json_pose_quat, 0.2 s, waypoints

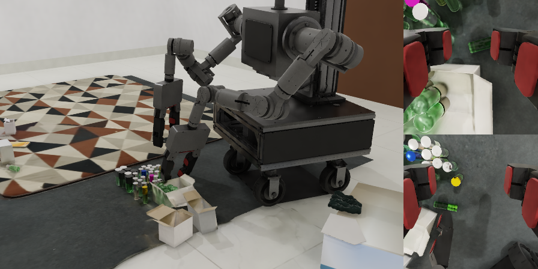R 419 -263 188, 7 -2 -100, -76 -65 -4, 106. L 432 -101 67, 20 -32 -93, -97 -21 -13, 67. Camera 941 1679 947, -32 -88 -34, -94 34 0
{"right": {"position": [0.419, -0.263, 0.188], "rotation": [0.004, -0.907, 0.420, -0.036], "gripper": 0.106}, "left": {"position": [0.432, -0.101, 0.067], "rotation": [0.064, 0.756, -0.626, 0.182], "gripper": 0.067}}

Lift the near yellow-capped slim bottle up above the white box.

{"right": {"position": [0.413, -0.251, 0.181], "rotation": [-0.001, -0.922, 0.383, -0.047]}, "left": {"position": [0.433, -0.101, 0.067], "rotation": [0.064, 0.755, -0.626, 0.186], "gripper": 0.058}}
